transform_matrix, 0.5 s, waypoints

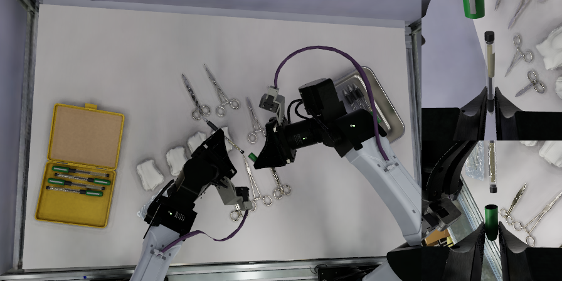R 326 -7 145, -22 78 -59, 45 -46 -77, 15. L 386 84 135, 59 -67 -46, -36 28 -89, 7. Camera 303 199 850, 10 -13 -99, -1 -99 13
right matrix: 0.867 0.449 -0.216 0.326 0.431 -0.456 0.779 -0.007 0.251 -0.768 -0.589 0.145; gripper: 0.015
left matrix: -0.722 -0.363 0.590 0.386 -0.688 0.285 -0.667 0.084 0.074 -0.887 -0.455 0.135; gripper: 0.007

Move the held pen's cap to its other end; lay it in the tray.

right gripper: 0.000
left matrix: -0.725 -0.351 0.593 0.389 -0.685 0.279 -0.673 0.079 0.070 -0.894 -0.443 0.144; gripper: 0.000
